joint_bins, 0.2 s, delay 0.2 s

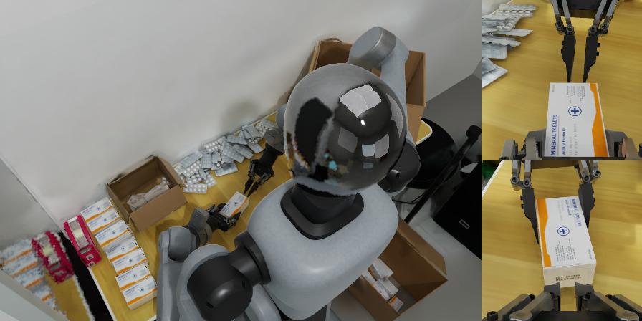R joints -149 -48 61 96 54 19 -31, 345 -98 53, -15 70 -70, 98 21 -1, 13. L joints 83 -63 -12 -113 4 23 47, 325 -28 47, 28 -80 -53, -94 -34 0, 52. Camera -220 318 1216, 48 -33 -81, -57 -82 0

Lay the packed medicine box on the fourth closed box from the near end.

121 123 130 118 128 136 122 30 128 127 129 132 129 125 127 120
